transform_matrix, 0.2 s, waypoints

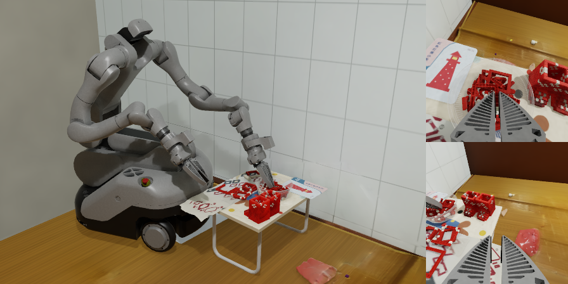R 420 -236 140, 74 -10 -67, -14 -99 0, 20. L 649 -8 56, 51 -21 -83, -17 -97 14, 7. Camera 976 -1670 868, -32 88 -34, 94 34 0
right matrix: 0.664 -0.137 0.735 0.420 -0.093 -0.991 -0.102 -0.236 0.742 -0.001 -0.670 0.140; gripper: 0.020
left matrix: 0.840 -0.171 0.514 0.649 -0.068 -0.974 -0.214 -0.008 0.538 0.145 -0.830 0.056; gripper: 0.007

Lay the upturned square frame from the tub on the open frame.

right matrix: 0.664 -0.137 0.735 0.420 -0.092 -0.991 -0.101 -0.236 0.742 -0.001 -0.670 0.140; gripper: 0.021
left matrix: 0.840 -0.172 0.514 0.650 -0.068 -0.974 -0.216 -0.008 0.538 0.146 -0.830 0.056; gripper: 0.000
